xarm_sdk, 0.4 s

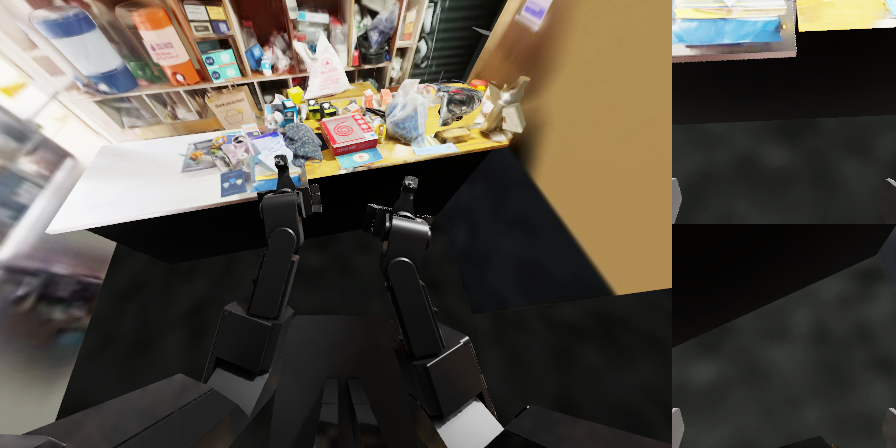R 475 -120 197, 63 -17 -76, -26 -97 1, 99. L 540 147 204, 70 11 -71, 16 -99 1, 99. Base. Camera 220 27 617, 50 0 -86, 0 -100 0
right.set_servo_cartesian([475.3, -120.0, 196.6, 179.5, -41.0, -14.6])
right.set_gripper_position(843)
left.set_servo_cartesian([540.2, 147.1, 203.9, 179.6, -44.9, 9.3])
left.set_gripper_position(840)
base.move(0.0, 0.0, 0.0)

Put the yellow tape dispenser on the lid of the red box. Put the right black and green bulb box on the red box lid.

right.set_servo_cartesian([475.2, -120.0, 196.5, 179.5, -40.9, -14.6])
right.set_gripper_position(842)
left.set_servo_cartesian([540.2, 147.0, 203.9, 179.6, -44.9, 9.3])
base.move(19.5, -6.0, 0.2)
